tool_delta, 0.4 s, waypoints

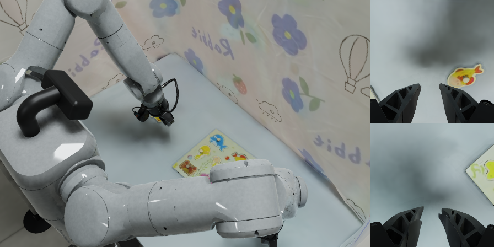R 221 1039 413, -1 100 0, -2 0 100, 27. L -71 1057 837, 21 96 17, -61 0 79, 26. Camera 1112, 0 79 62, 100 0 0

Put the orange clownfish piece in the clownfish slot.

R500500500500500500501 L489565514493490476501
